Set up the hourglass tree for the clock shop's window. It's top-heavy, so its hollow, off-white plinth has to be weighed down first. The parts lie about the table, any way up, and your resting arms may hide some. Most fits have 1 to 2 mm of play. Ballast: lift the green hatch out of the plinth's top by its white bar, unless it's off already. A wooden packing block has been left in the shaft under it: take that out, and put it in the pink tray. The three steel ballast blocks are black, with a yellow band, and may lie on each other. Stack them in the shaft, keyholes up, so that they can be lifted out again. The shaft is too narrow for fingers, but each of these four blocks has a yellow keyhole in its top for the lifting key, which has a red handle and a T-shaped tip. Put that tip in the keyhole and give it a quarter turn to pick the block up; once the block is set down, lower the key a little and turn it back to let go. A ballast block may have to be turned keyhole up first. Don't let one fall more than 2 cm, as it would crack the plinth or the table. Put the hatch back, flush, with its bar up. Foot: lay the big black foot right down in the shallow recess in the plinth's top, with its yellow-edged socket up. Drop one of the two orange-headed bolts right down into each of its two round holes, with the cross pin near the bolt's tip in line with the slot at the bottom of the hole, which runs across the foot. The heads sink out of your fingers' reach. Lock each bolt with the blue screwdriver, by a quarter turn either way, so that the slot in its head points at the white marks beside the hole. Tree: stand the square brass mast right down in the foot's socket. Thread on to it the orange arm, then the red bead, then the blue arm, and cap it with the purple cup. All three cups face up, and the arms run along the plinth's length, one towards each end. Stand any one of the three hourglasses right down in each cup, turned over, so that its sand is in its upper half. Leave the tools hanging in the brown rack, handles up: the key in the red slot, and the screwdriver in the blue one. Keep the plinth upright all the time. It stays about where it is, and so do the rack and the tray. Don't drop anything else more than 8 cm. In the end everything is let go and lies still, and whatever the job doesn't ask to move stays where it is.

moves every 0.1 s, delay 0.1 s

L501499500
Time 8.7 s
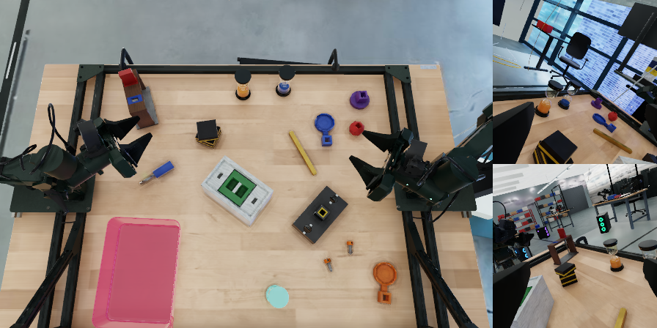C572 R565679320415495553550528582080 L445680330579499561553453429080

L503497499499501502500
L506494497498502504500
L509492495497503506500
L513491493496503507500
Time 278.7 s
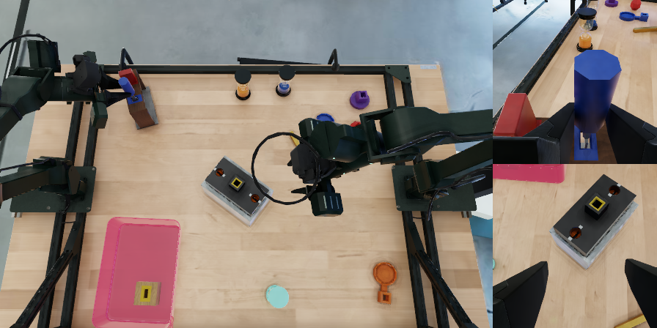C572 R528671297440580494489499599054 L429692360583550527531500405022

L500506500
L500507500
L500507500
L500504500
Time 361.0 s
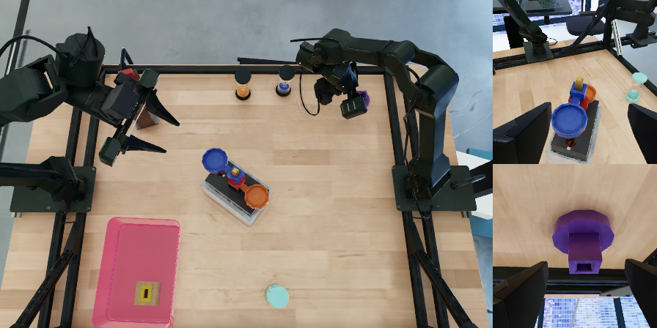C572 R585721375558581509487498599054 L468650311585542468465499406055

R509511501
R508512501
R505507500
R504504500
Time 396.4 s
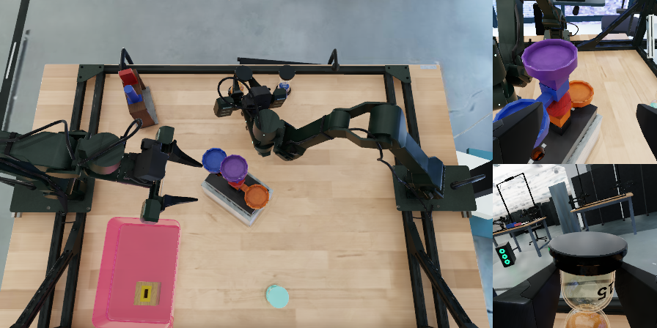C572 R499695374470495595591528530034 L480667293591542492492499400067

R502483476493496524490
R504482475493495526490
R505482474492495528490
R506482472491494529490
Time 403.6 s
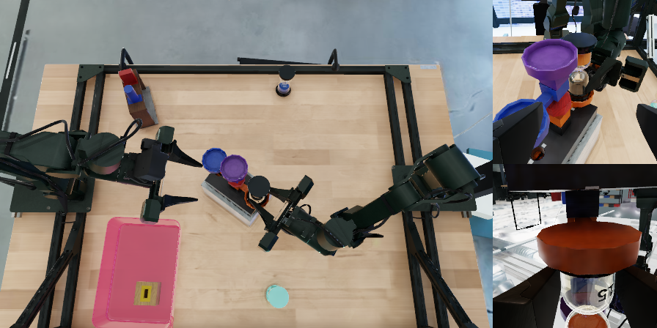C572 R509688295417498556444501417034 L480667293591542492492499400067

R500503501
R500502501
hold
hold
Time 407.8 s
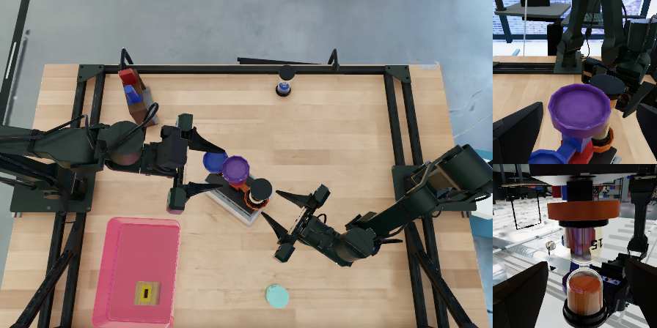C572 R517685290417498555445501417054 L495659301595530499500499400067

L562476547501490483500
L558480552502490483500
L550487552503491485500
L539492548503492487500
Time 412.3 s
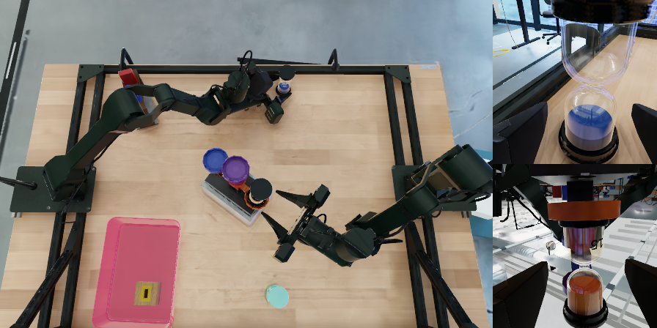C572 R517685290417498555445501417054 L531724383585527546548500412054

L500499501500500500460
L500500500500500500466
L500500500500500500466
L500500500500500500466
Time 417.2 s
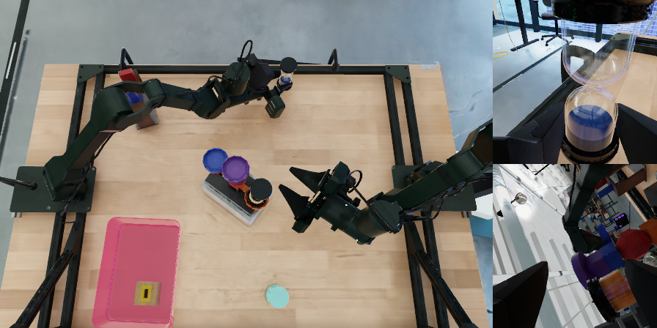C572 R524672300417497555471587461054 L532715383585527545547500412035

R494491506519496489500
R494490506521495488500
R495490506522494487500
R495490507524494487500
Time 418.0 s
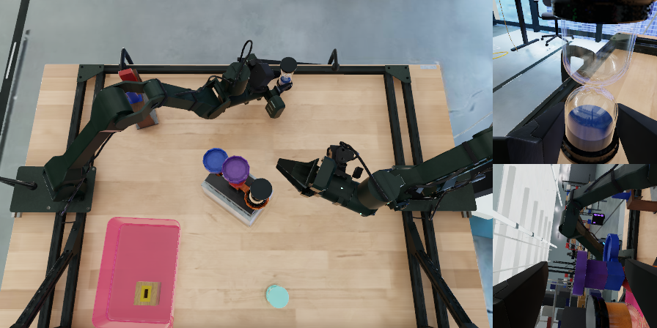C572 R520665304408497540505598520054 L532715383585527545547500412035

R501492506528494488500
R502492506528493489500
R503492505527493490500
R505493505527493490500
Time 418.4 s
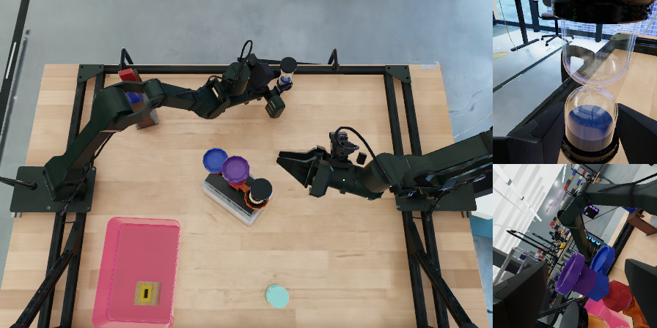C572 R520663307405499530517581556054 L532715383585527545547500412035

R506494504527493491500
R507495504526493492500
R508496503525493493500
R508496503524493494500
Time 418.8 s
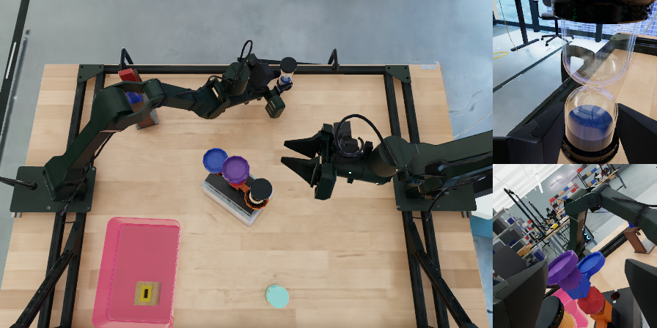C572 R523661308402501520517553583054 L532715383585527545547500412035

R508497502523493494500
R508498501521493495500
R509497501519494496500
R508498500517495497500
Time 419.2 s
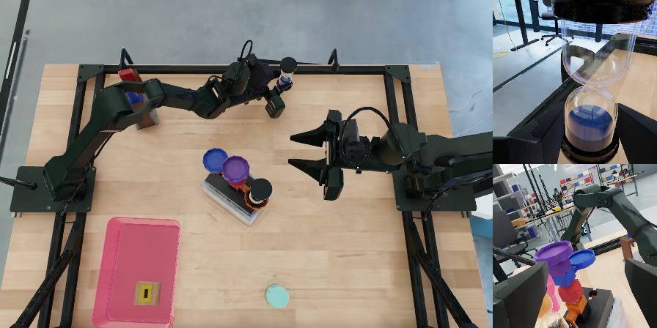C572 R526661309401504512512527595054 L532715383585527545547500412035

R507498500515495498500
R506498500512496498500
R505499500510497499500
R504499499507497499500
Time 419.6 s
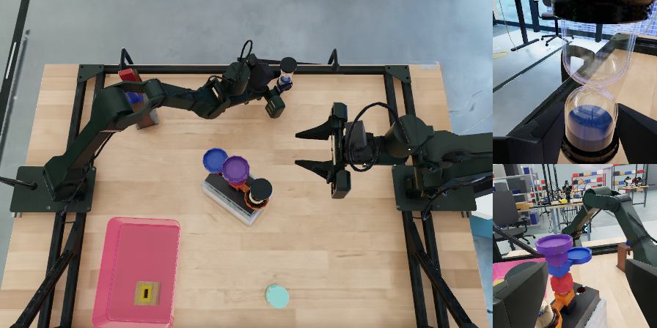C572 R529660309400506505506504600054 L532715383585527545547500412035

R503499500504498500500
hold
hold
hold
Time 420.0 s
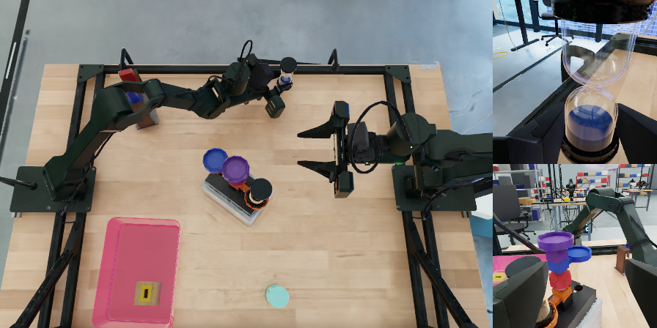C572 R530660309400506503503500600054 L532715383585527545547500412035

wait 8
L500498499
L500493496498499498490
L499487492496499495490
L498481487494498493490
L496475483492498491490
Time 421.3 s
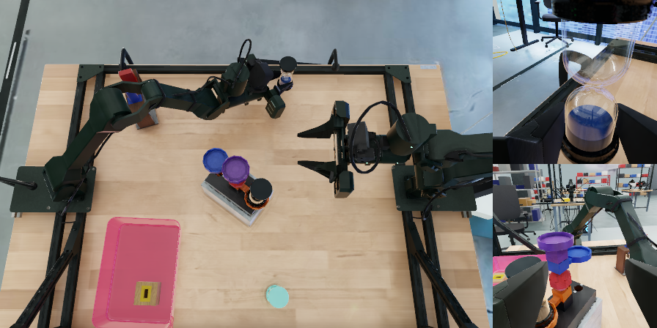C572 R530660309400506503503500600054 L531711381585525546548495412035

L494470478490498489490
L492465475488497487490
L489463471487497485490
L486460469485498483490
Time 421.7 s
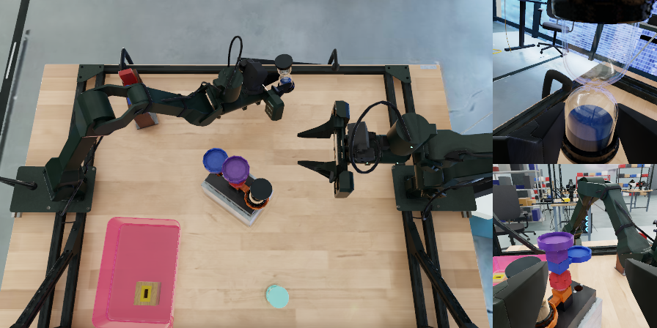C572 R530660309400506503503500600054 L529698372587517546549475417035

L482459467483499482490
L478459465482499481490
L474459464480499480490
L470461464479500479490
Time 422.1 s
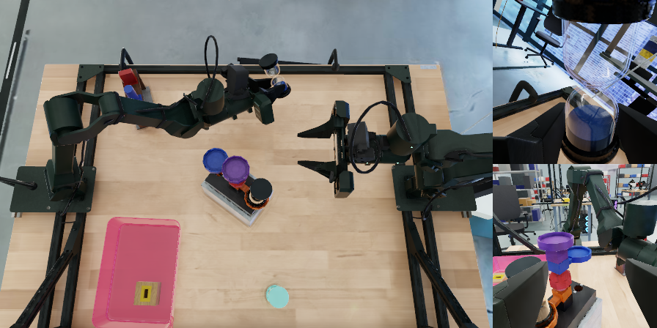C572 R530660309400505503503500600054 L522681359588505547542445427035

L467462464478501478490
L463465465478502477490
L460468467477503477490
L458472469476505477490
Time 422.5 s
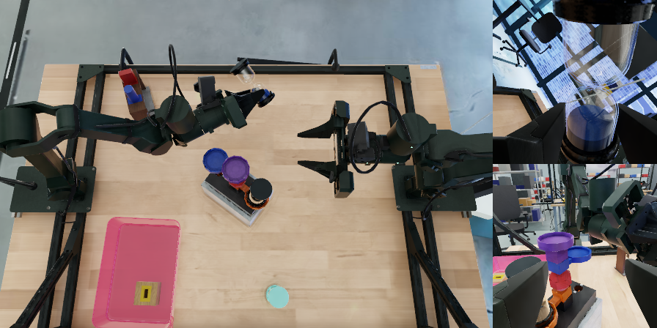C572 R530660309400505503503500600054 L509665344588491547519417448035

L457476473476505477490
L456480475477506477490
L456483478477506478490
L456487481478507479490
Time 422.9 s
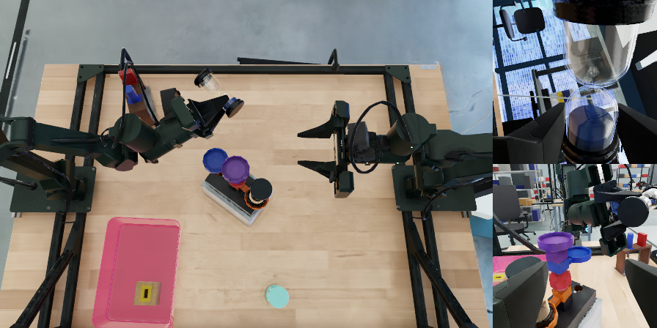C572 R530660309400505503503500600054 L492654333585478547487403477035

L458491484479507481490
L461495487480507482490
L464497490481507483490
L468499492483507484490
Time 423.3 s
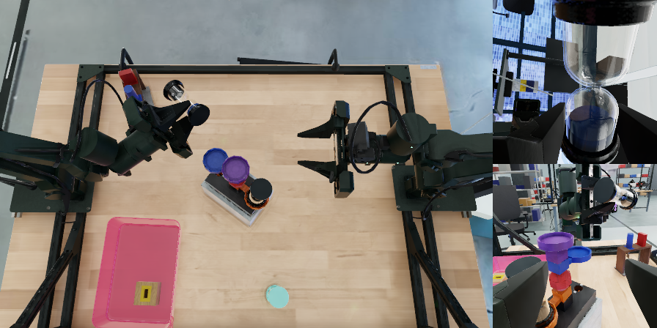C572 R530660309400505503503500600054 L478650328582469548463407504035

L472501494485506486490
L477502496487505489490
L481502497490505492490
L487502498493504494490
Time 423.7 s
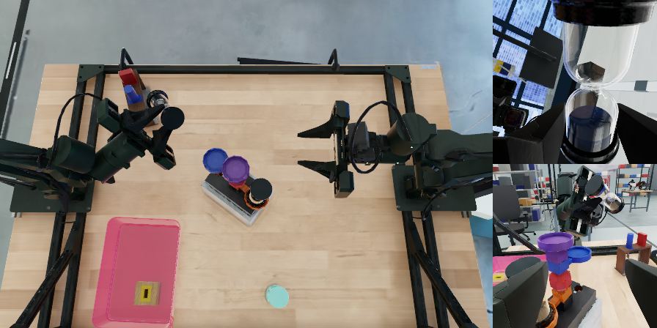C572 R530660309400505503503500600054 L465650325579462548445421528035

L493502499496502496490
L497501499
hold
hold
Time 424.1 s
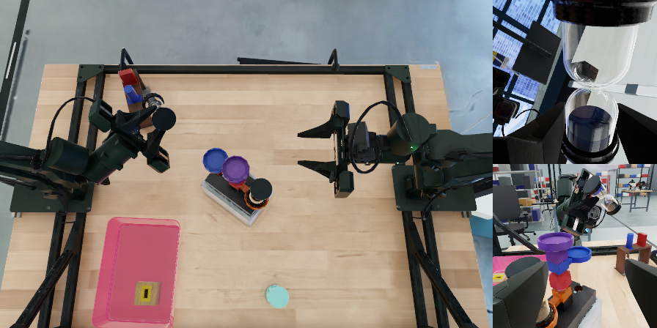C572 R530660309400505503503500600054 L462650324578461548442425533035

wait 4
L501500500498500500490
L504500499496502499490
L508500497492505496490
L511499495488508494490
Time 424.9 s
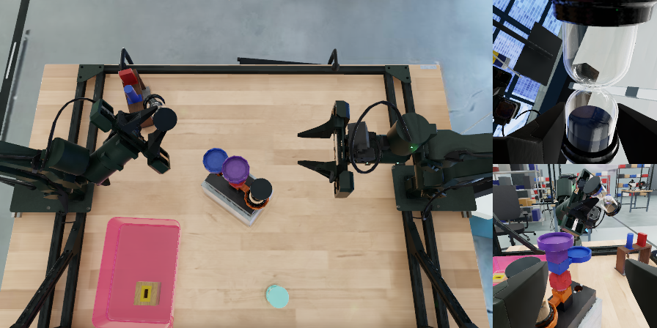C572 R530660309400505503503500600054 L463651324579462549442427537035

L514500493484510493490
L517500492482511492490
L519501491480512491490
L520502490478513490490
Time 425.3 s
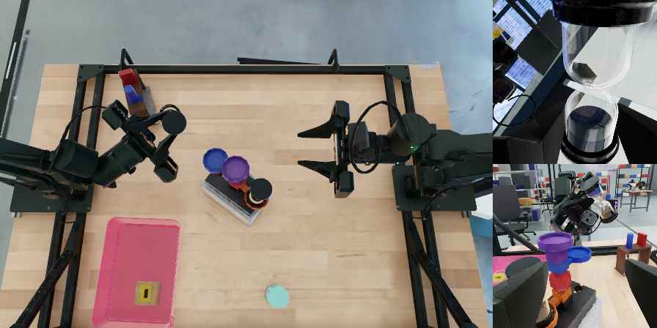C572 R530660309400505503503500600054 L469651321581465546442444559035

L520502489477513490490
L520503489477512491490
L519503489478511492490
L518504489479511492490
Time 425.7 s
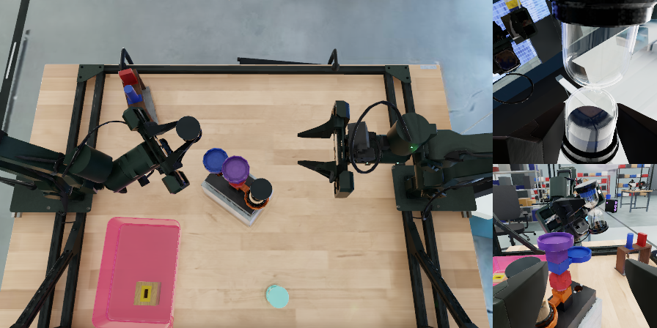C572 R530660309400505503503500600054 L477653317584468544448474581035

L516505490482509493490
L513503492485507495490
L509502494489505496490
L505501496493504497490
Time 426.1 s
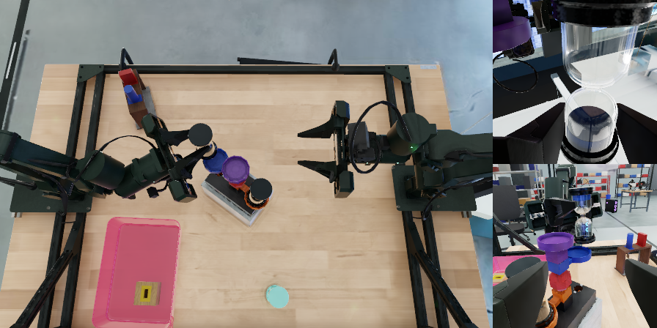C572 R530660309400505503503500600054 L483655314586471542456498590035

L503501499497502499490
hold
hold
hold
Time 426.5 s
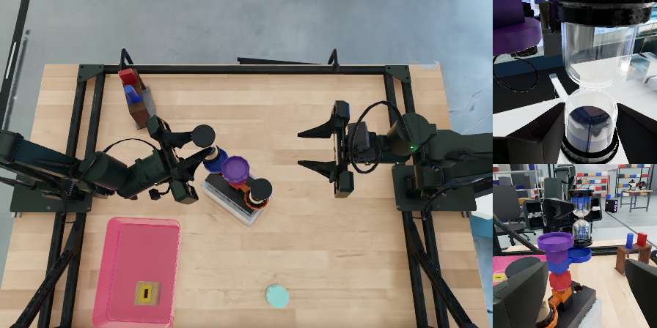C572 R530660309400505503503500600054 L484656313587471541458503591035

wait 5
L502500498
L504501497
L505502496500500501490
L505502497
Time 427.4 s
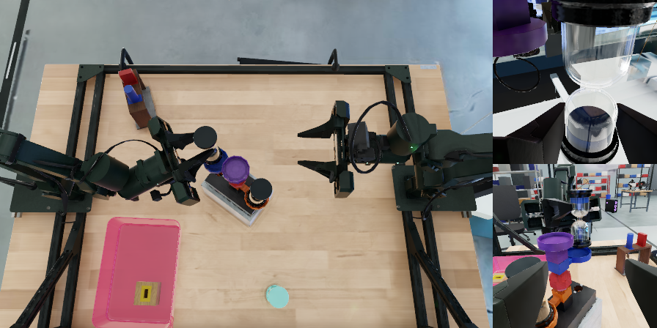C572 R530660309400505503503500600054 L485656312587471541459503591035

L503501498
L502501499
L502503499
L502503499
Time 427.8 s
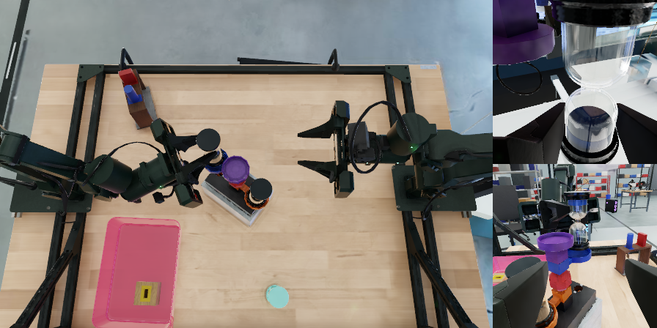C572 R530660309400505503503500600054 L486656312587472541458503591035

L501503499
L501502499
L500503500
L500503500
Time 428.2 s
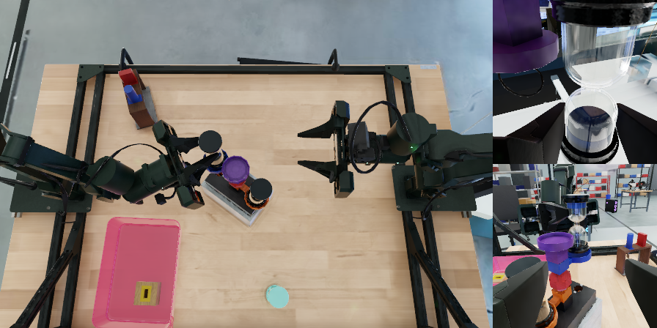C572 R530660309400505503503500600054 L487657311587472541459503591035

L500503500
L500504501
L500504501
L500503500
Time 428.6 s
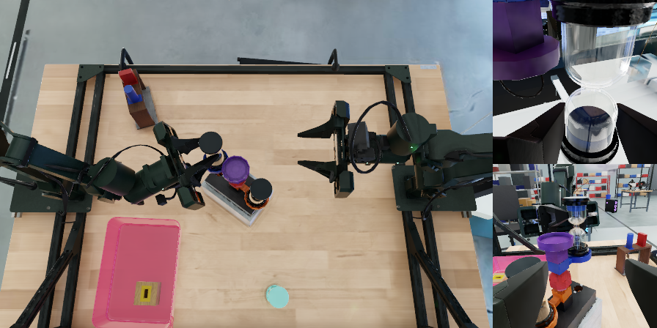C572 R530660309400505503503500600054 L487658311587472541459503591035

L500504500
L500504500
L499504501
L499504501
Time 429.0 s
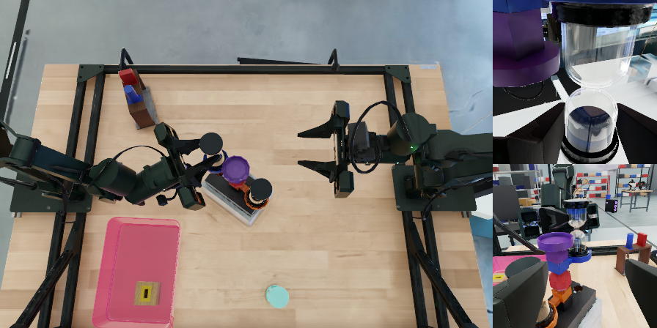C572 R530660309400505503503500600054 L487660311587472541458503591035

L500503500
hold
hold
hold
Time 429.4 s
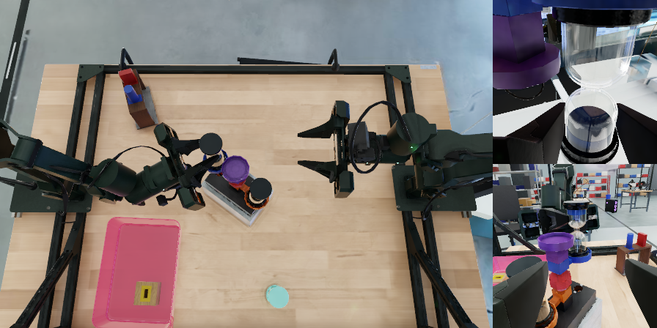C572 R530660309400505503503500600054 L487660311587472541458503591035

L500501500499500500514
L500501500500500501512
L499501500500500501510
hold
hold
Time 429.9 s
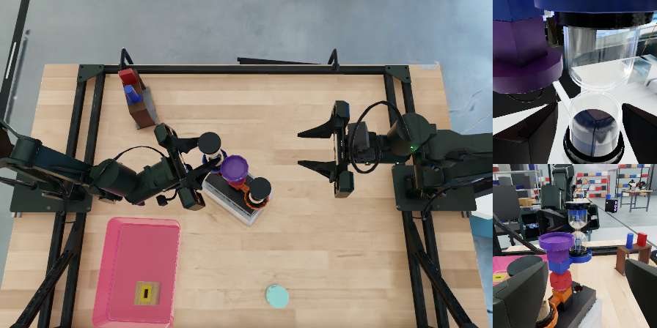C572 R530660309400505503503500600054 L487661311587473541458503591045

hold
L497501500
L495502498
L494503497
L494502497
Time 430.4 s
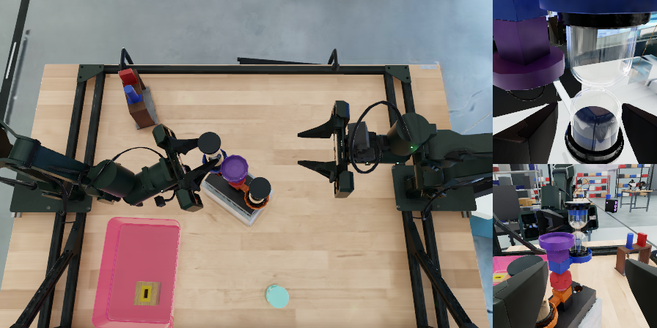C572 R530660309400505503503500600054 L486661310587473540459503591045

L493502497
L493503497
L493502497500500500510
L494502498500500500510
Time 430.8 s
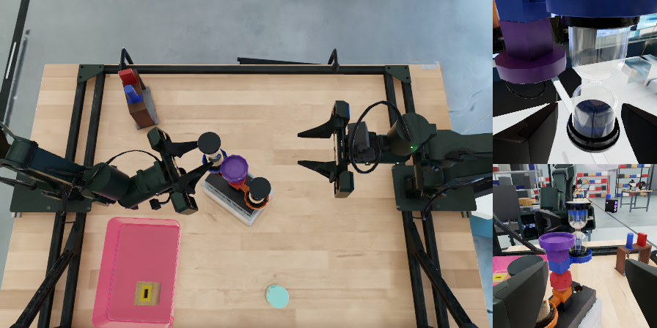C572 R530660309400505503503500600054 L483662309587473541459503591047

L494501498500500500506
L496501498
L496500498
L496500498
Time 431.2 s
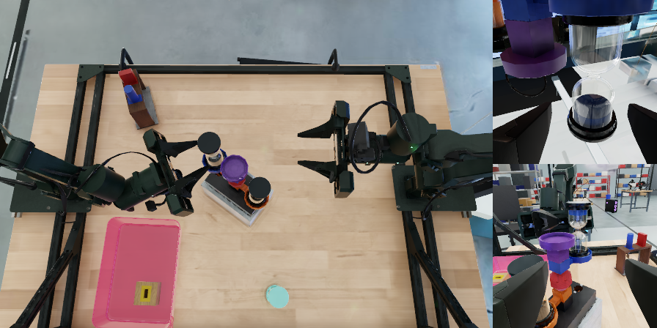C572 R530660309400505503503500600054 L481662308587472540459503591055

L496501499
L496501499
L496501499
L497501498
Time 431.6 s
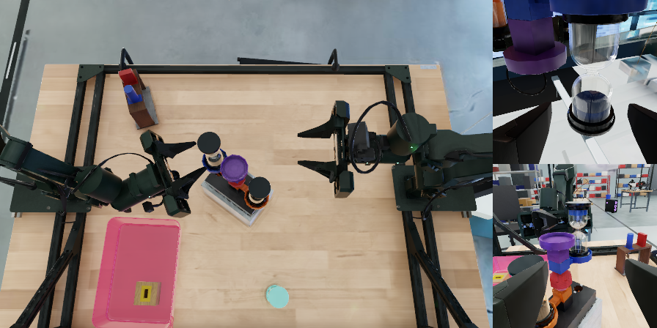C572 R530660309400505503503500600054 L480662308587473540459503591055

L497495499
L497490499
L499492499
L500497499
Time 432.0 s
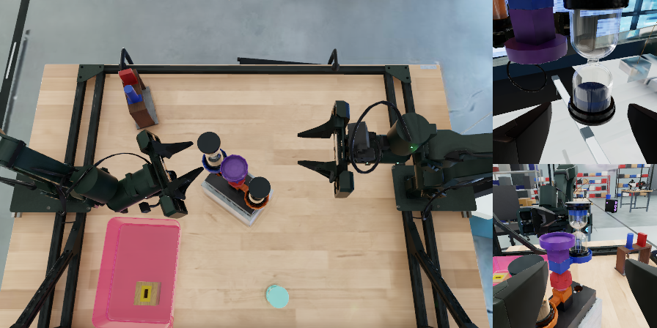C572 R530660309400505503503500600054 L478660307587473540459503591055

hold
hold
R497503496501498499500
R491512482502492498500
R484524465503484496500
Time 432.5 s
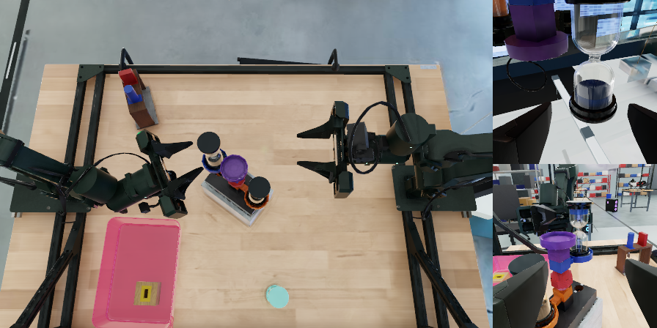C572 R529661308400506501501499600054 L478660307587472540459503591055

R481537447504475494500
R485547434505469494500
R495555425505465494500
R508560422505462494500
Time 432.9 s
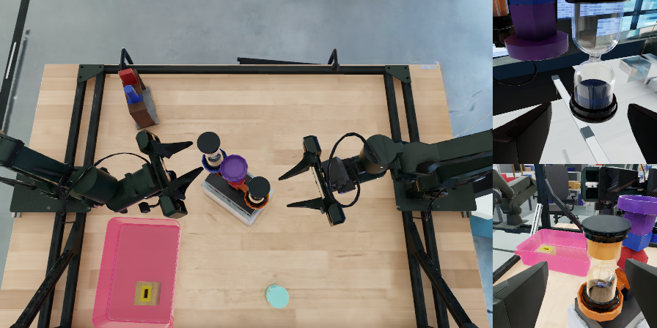C572 R524676286407514467466495594054 L478660307587472541459503591055

R521560424504461495500
R533556430503463496500
R540550441502467496500
R541541454501472497500
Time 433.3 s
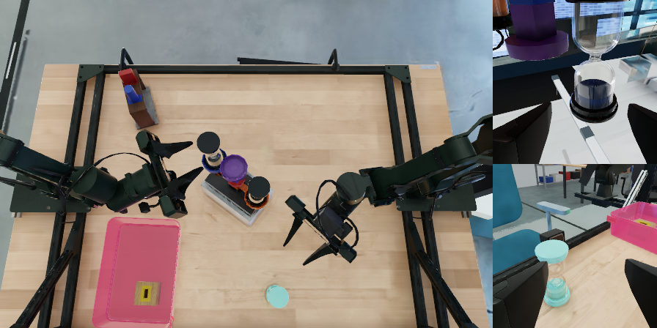C572 R532697260432522430427495569054 L478660307587472541459503591055

R534530469500478498500
R523518482500486499500
R509507494500495499500
R502502499
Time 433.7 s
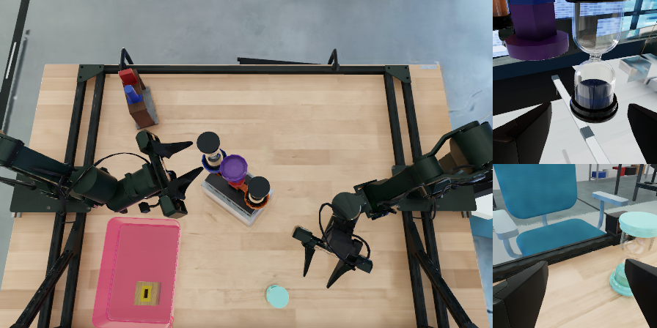C572 R546709246459524412409497542054 L478660307587472541459503591055

hold
hold
hold
R496503499501499500500
R484509498501496500500
